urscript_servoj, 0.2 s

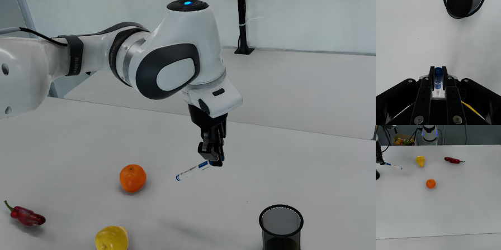R joints -7 16 -15 -90 6 112 52, 633 -228 214, 10 1 -99, -96 -25 -10, 16. Camera 48 -620 757, 66 52 -54, 54 -83 -14
servoj([-0.1259, 0.2725, -0.2692, -1.5731, 0.1026, 1.9578, 0.9066])
rq_move(210)

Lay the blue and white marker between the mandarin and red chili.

servoj([-0.0864, 0.1731, -0.2542, -1.7261, 0.1332, 1.9877, 1.0339])
rq_move(255)
